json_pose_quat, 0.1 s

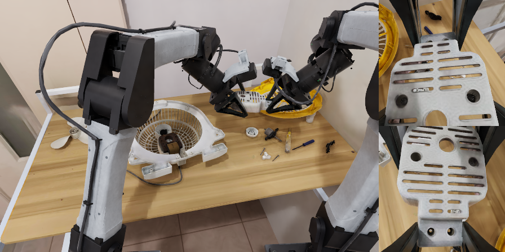R 333 -182 159, 13 63 -77, 98 -18 2, 38. L 347 -112 152, -20 -75 -63, -97 24 2, 72. Camera -140 38 538, 73 0 -68, -4 -100 -4
{"right": {"position": [0.333, -0.182, 0.159], "rotation": [0.211, -0.722, -0.603, -0.266], "gripper": 0.038}, "left": {"position": [0.347, -0.112, 0.152], "rotation": [0.342, 0.559, -0.710, 0.257], "gripper": 0.072}}

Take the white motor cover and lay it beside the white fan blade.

{"right": {"position": [0.330, -0.181, 0.159], "rotation": [0.213, -0.722, -0.603, -0.264], "gripper": 0.031}, "left": {"position": [0.349, -0.111, 0.160], "rotation": [0.333, 0.559, -0.711, 0.265], "gripper": 0.066}}
